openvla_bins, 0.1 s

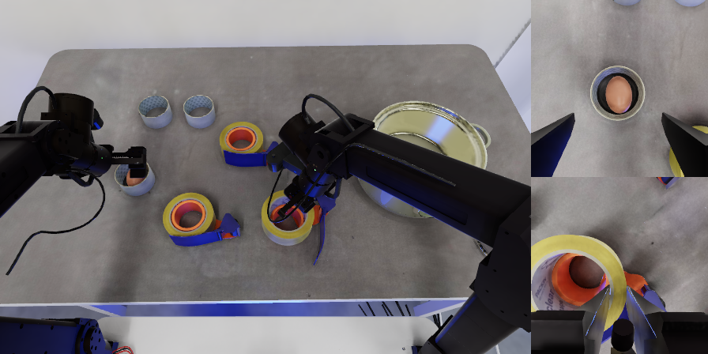R 80 46 670, -11 39 91, 72 -60 34, 18. L -312 -18 678, 0 11 99, 100 -2 0, 89. Camera 687, 0 -51 -86

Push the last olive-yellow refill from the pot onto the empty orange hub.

128 129 130 128 128 128 0 128 128 128 128 128 128 255
